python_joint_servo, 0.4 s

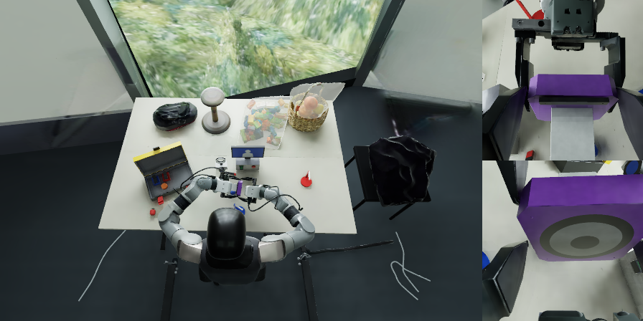R joints -36 -54 43 -4 23 -3 35, 303 -32 85, 34 84 -41, 89 -15 42, 81. L joints -51 48 -41 -4 -24 7 -55, 287 -18 131, 6 -88 -47, -90 15 -41, 68. Camera -144 -41 1193, 47 1 -88, 1 -100 0
right.servo_j([-0.620, -0.945, 0.748, -0.074, 0.405, -0.048, 0.613])
right.gripper.move(0.081)
left.servo_j([-0.888, 0.840, -0.713, -0.073, -0.414, 0.121, -0.957])
left.gripper.move(0.068)

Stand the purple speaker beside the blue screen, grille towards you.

right.servo_j([-0.622, -0.945, 0.748, -0.076, 0.405, -0.044, 0.606])
right.gripper.move(0.028)
left.servo_j([-0.888, 0.840, -0.714, -0.074, -0.414, 0.121, -0.961])
left.gripper.move(0.027)
